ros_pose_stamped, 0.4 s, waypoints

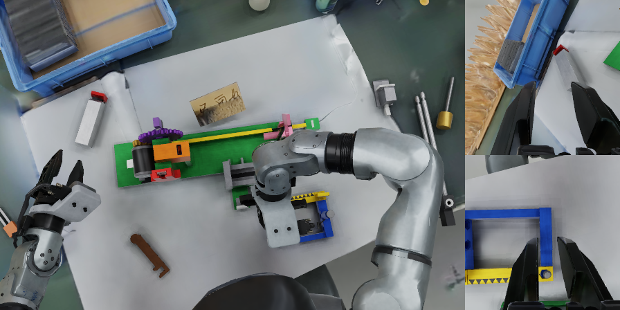R 146 -68 49, -50 8 -86, 15 99 0, 17. L 350 235 106, 85 -36 -37, -51 -43 -75, 33. Camera 155 4 824, 17 -5 -98, -30 -95 0
right_pose: {position: {x: 0.1461, y: -0.0680, z: 0.0485}, orientation: {x: -0.074, y: -0.962, z: -0.022, w: 0.263}}
right_gripper: {position: 0.0169}
left_pose: {position: {x: 0.3497, y: 0.2348, z: 0.1064}, orientation: {x: -0.649, y: 0.514, z: -0.541, w: 0.148}}
left_gripper: {position: 0.0331}

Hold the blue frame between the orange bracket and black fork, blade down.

right_pose: {position: {x: 0.1468, y: -0.0701, z: 0.0483}, orientation: {x: -0.057, y: -0.964, z: -0.012, w: 0.259}}
right_gripper: {position: 0.0177}
left_pose: {position: {x: 0.3497, y: 0.2348, z: 0.1063}, orientation: {x: -0.649, y: 0.515, z: -0.540, w: 0.149}}
left_gripper: {position: 0.0338}
